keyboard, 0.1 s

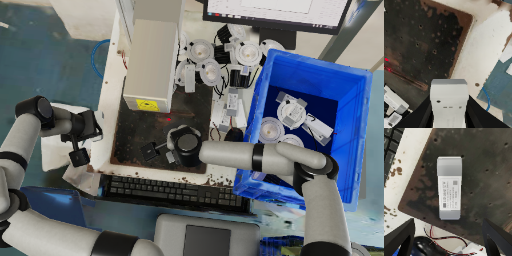R -34 1157 260, 0 100 -2, -40 1 92, 64. L -276 1108 291, 34 94 4, -92 34 -18, 28. Camera 1247, 0 96 27, 100 0 0

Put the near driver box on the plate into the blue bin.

R> f2 L> x28
